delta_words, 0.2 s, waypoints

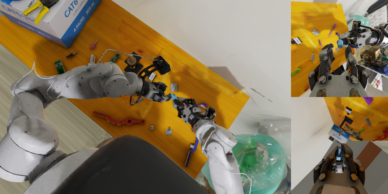R 136 803 196, -43 50 76, -51 56 -65, 8. L 79 752 202, 74 67 -1, 43 -49 -76, 35. Camera 1039, 0 97 25, 100 0 0

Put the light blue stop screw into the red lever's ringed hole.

R tipaway 0 close 8 L right 8 down 6 near 1 tipaway 1 ccw 1 tipleft 1 close 7
